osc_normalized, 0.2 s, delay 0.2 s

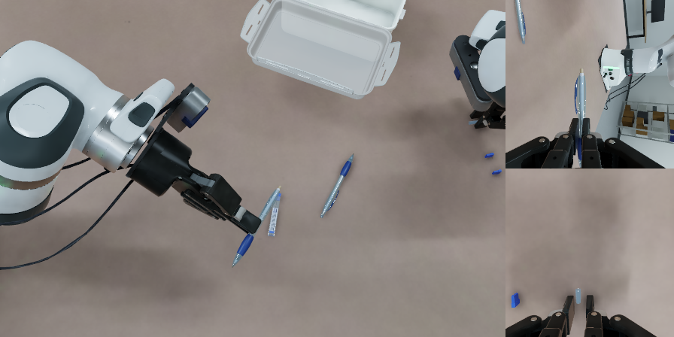R 479 -422 13, 1 0 -100, 98 17 1, 17. L 224 -4 160, -43 -80 -41, -26 -32 91, 8. Camera 0 -3 799, 43 -1 -90, 0 -100 1

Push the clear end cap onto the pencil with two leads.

[0.003, 0.001, 0.000, 0.011, -0.002, 0.000, 0.82, 0.000, 0.000, 0.000, 0.000, 0.000, 0.000, 0.88]
